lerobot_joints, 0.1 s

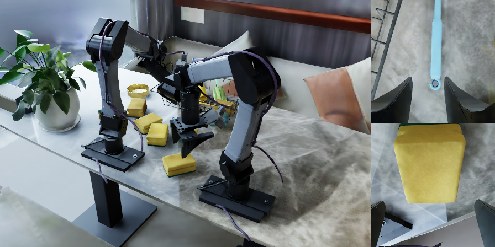R joints 71 79 53 -67 1 113, 42 -14 86, 0 -4 -100, -67 -74 3, 87. L joints 5 89 57 -44 46 69, 305 156 96, 23 -70 -67, -95 -32 1, 31. Camera -791 -494 757, 75 42 -52, 48 -87 0
{"right_j1.pos": 71.2, "right_j2.pos": 78.5, "right_j3.pos": 53.4, "right_j4.pos": -67.1, "right_j5.pos": 0.6, "right_j6.pos": 112.9, "right_grip.pos": 100, "left_j1.pos": 4.7, "left_j2.pos": 88.9, "left_j3.pos": 57.5, "left_j4.pos": -43.8, "left_j5.pos": 45.8, "left_j6.pos": 69.4, "left_grip.pos": 35}

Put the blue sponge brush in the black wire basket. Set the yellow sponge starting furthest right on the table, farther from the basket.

{"right_j1.pos": 71.5, "right_j2.pos": 76.8, "right_j3.pos": 52.0, "right_j4.pos": -66.0, "right_j5.pos": -0.2, "right_j6.pos": 113.9, "right_grip.pos": 100, "left_j1.pos": 3.8, "left_j2.pos": 90.3, "left_j3.pos": 55.5, "left_j4.pos": -41.5, "left_j5.pos": 47.8, "left_j6.pos": 70.3, "left_grip.pos": 35}
